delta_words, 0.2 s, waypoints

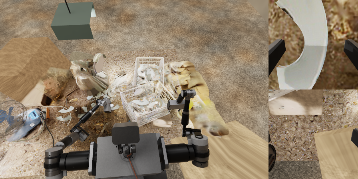R 348 1204 520, -1 100 -4, 100 1 7, 82. L -254 1535 701, 34 92 18, 14 14 -98, 61. Camera 1576, 0 85 53, 100 0 0

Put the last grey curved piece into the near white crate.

R right 0 tipaway 0 L right 1 down 2 away 1 tipaway 0 open 1
